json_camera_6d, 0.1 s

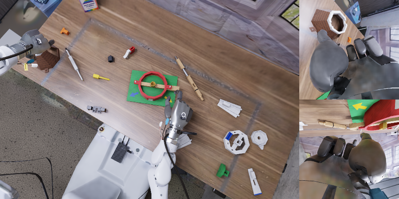R 105 -19 880, -13 -56 82, -78 57 27, 23, tips -35 -150 236, -34 -181 238, -13 -152 139, 9 -147 136, 26 -157 126. L -506 -235 877, -50 -18 85, 58 -79 18, 91, tips -47 108 241, -48 215 239, -12 143 142, 9 141 144, 23 151 131. Camera 956, 0 -23 -97
{"right": {"position": [0.105, -0.019, 0.880], "rotation": [0.618, 0.599, 0.509, -0.776, 0.570, 0.271], "gripper": 0.023, "thumb": [-0.035, -0.150, 0.236], "index": [-0.034, -0.181, 0.238], "middle": [-0.013, -0.152, 0.139], "ring": [0.009, -0.147, 0.136], "little": [0.026, -0.157, 0.126]}, "left": {"position": [-0.506, -0.235, 0.877], "rotation": [-0.639, -0.583, -0.502, 0.583, -0.793, 0.178], "gripper": 0.091, "thumb": [-0.047, 0.108, 0.241], "index": [-0.048, 0.215, 0.239], "middle": [-0.012, 0.143, 0.142], "ring": [0.009, 0.141, 0.144], "little": [0.023, 0.151, 0.131]}}

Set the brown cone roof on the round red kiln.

{"right": {"position": [0.105, -0.019, 0.880], "rotation": [0.619, 0.598, 0.509, -0.775, 0.571, 0.271], "gripper": 0.022, "thumb": [-0.035, -0.150, 0.236], "index": [-0.034, -0.182, 0.238], "middle": [-0.013, -0.152, 0.139], "ring": [0.009, -0.147, 0.136], "little": [0.026, -0.157, 0.126]}, "left": {"position": [-0.518, -0.239, 0.877], "rotation": [-0.644, -0.564, -0.516, 0.561, -0.807, 0.183], "gripper": 0.093, "thumb": [-0.047, 0.108, 0.241], "index": [-0.048, 0.215, 0.239], "middle": [-0.012, 0.144, 0.142], "ring": [0.009, 0.141, 0.144], "little": [0.023, 0.151, 0.131]}}
